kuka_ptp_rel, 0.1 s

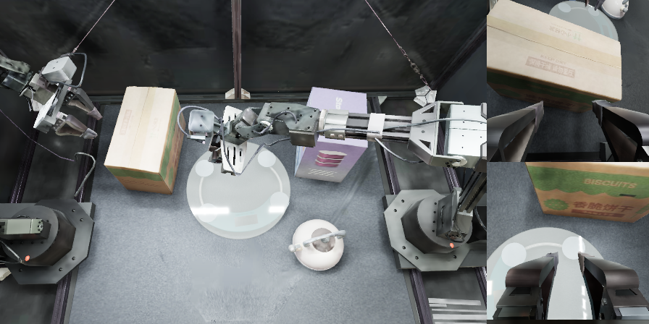R joints -19 19 -1 11 37 -24, 165 65 150, 7 58 -81, 100 -4 6, 21. L joints 90 -15 36 -39 81 89, 230 333 195, -18 -65 -74, -96 -4 27, 53. Camera -171 8 851, 41 -2 -91, -3 -100 1

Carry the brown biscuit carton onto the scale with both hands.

R: PTP_REL {A1 -0.54, A2 1.91, A3 -1.87, A4 0.95, A5 -1.61, A6 -0.77}
R: GRIP(22.4)
L: PTP_REL {A1 0.20, A2 2.77, A3 -0.61, A4 -0.25, A5 0.01, A6 2.07}
